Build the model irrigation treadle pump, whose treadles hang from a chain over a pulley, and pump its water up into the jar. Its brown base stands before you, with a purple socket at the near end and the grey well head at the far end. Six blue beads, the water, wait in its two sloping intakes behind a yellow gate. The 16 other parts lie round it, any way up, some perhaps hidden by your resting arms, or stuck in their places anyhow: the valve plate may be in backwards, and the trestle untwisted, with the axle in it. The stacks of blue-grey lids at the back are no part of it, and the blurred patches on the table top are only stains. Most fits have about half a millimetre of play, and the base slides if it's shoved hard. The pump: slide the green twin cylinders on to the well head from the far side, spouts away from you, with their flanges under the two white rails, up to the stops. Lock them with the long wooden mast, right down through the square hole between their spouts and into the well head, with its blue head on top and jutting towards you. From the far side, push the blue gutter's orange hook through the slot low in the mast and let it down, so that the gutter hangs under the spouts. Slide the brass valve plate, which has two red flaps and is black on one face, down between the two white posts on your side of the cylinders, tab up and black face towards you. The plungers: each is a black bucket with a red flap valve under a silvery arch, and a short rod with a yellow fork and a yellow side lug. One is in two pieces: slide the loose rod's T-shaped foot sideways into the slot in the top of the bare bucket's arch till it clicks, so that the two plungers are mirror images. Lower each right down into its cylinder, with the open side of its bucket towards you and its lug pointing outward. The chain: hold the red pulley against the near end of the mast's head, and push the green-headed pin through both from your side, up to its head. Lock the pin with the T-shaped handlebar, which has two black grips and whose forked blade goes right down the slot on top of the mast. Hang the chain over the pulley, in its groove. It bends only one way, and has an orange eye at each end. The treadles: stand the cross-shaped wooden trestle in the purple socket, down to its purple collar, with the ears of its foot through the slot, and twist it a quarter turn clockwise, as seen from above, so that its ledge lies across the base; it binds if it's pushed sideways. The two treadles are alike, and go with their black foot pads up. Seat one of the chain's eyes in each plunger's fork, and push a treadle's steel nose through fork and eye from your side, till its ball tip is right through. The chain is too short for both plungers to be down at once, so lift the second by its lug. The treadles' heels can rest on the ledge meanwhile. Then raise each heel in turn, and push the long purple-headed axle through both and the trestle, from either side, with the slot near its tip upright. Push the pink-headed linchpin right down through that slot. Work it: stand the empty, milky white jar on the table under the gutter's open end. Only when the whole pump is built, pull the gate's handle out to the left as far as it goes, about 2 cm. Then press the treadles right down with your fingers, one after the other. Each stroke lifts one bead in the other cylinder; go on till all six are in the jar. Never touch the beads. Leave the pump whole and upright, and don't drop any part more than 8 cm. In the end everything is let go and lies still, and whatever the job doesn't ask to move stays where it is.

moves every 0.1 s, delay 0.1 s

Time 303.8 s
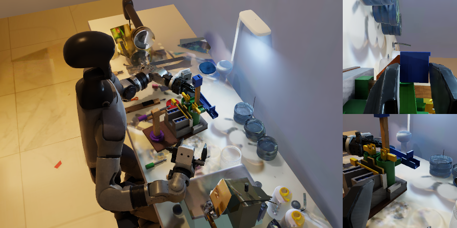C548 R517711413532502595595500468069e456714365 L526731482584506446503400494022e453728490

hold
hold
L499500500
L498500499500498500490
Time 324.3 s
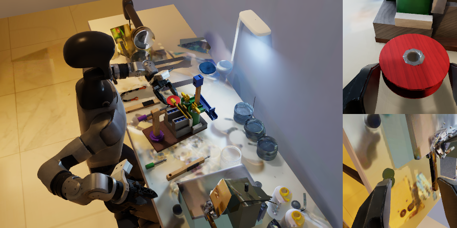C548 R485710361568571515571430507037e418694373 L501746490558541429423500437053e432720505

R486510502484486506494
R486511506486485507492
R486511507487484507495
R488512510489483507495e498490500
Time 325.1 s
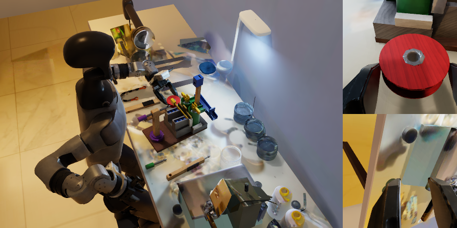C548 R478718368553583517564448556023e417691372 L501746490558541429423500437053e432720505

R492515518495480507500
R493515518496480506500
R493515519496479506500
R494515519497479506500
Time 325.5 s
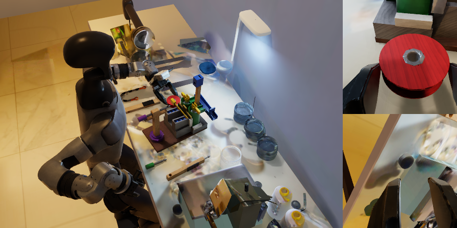C548 R477722375543587524550455574023e420692369 L501746490558541429423500437053e432720505

R494516520497480506500
R495516520498480505500
R496516520498479505500
R496516520498479505500
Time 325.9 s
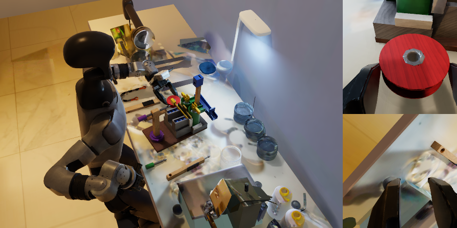C548 R476727383531590531529460587023e425694366 L501746490558541429423500437053e432720505

R496517521498479505500
R497517521499480505500
R497516521499480505500e521502489
R497515519499483505500e521501491
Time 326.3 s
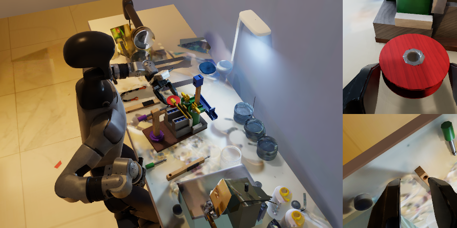C548 R476732391519591536505462593023e432697362 L501746490558541429423500437053e432720505

R498514519500485504500
R500513519501486503500
R499513519500485504500
R500513519500485504500
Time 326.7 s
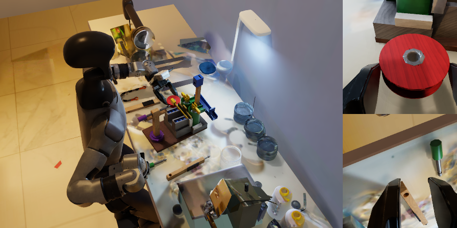C548 R477736398510592538485463592023e441699359 L501746490558541429423500437053e432720505

R500514520500485504500
R500513519500487503500
R499512517500490503500
R499510514500492503500
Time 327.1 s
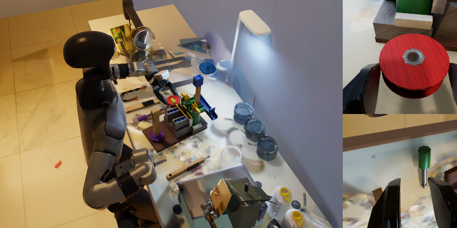C548 R479740405502592539468464588023e451701358 L501746490558541429423500437053e432720505

R498508511500494503500
R498507508500496503500
R499506507500497503500
R500505506499498503500
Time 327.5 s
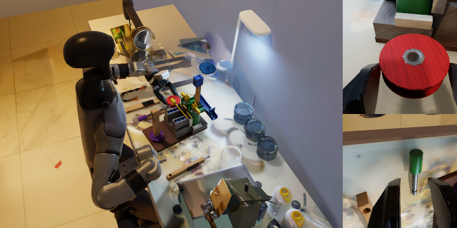C548 R479742409498592539461463584023e457703359 L501746490558541429423500437053e432720505

R500505505499498503500
R499505504500498502500
R500505504
R500504504500498502500
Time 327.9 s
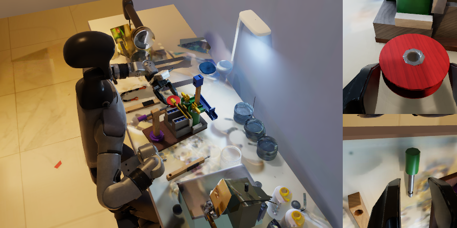C548 R480743411496592539459463583023e460703359 L501746490558541429423500437053e432720505

R499503503
R498503501
R498502500
hold
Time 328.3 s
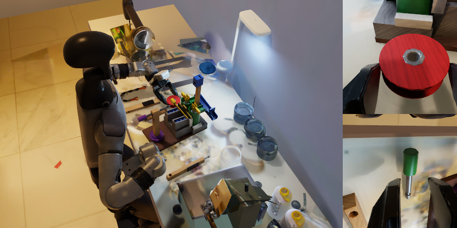C548 R480743412495592539457463582023e462704360 L501746490558541429423500437053e432720505

hold
R499509503
R499515505500502501500
R500515505
R499513503
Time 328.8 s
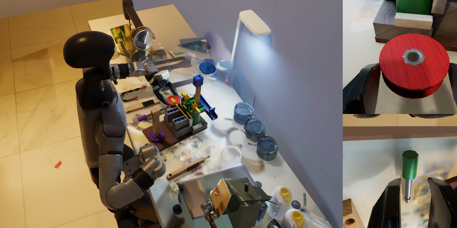C548 R480746413495592540458462582023e462707361 L501746490558541429423500437053e432720505

R500512503
R499512503
R499508502
R498508501
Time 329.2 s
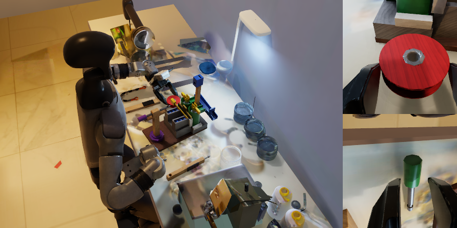C548 R480750415495592539459462583023e461710363 L501746490558541429423500437053e432720505

R498508502
R498509503
R499509503
R499506501499499500476
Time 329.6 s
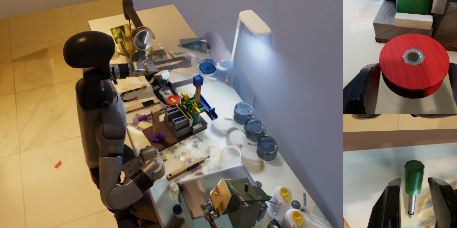C548 R480752415495592539459462583023e461712364 L501746490558541429423500437053e432720505

R498503500499499500476
R498502500500499500484
R498502500500499500484
R498501500500500500484
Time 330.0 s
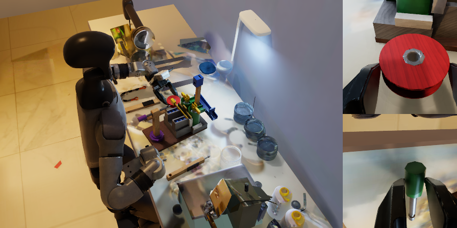C548 R480753416495592539459462583016e461713364 L501746490558541429423500437053e432720505

R498501499
hold
hold
hold
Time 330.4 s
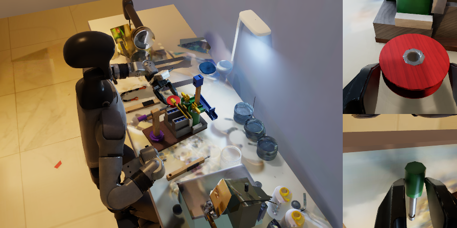C548 R480753416496592539459462583016e460713365 L501746490558541429423500437053e432720505

hold
hold
R499501500499499501514
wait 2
R500500501501501501492
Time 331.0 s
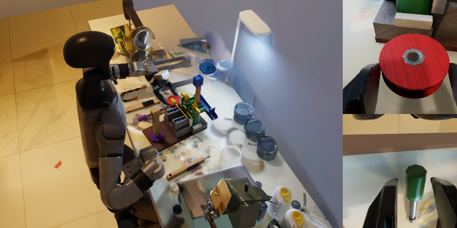C548 R479753416495592538458463583028e460713365 L501746490558541429423500437053e432720505

R500500500500501500491
R500500501501500500494
hold
hold
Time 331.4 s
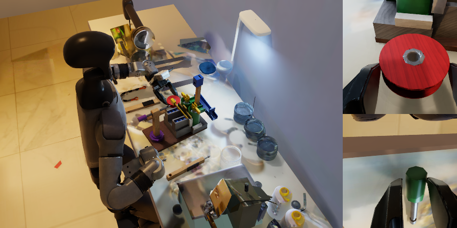C548 R479754415495592538459463583020e460713365 L501746490558541429423500437053e432720505

hold
hold
hold
R501501501
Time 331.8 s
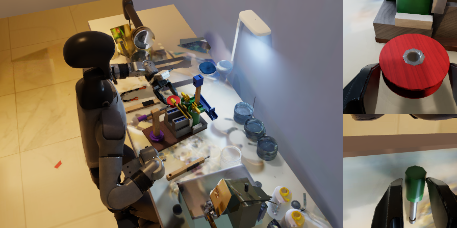C548 R479754416495592539458463583020e460713365 L501746490558541429423500437053e432720505

R501502501
R501502501
R500502501499500500480
R499502500499500501480
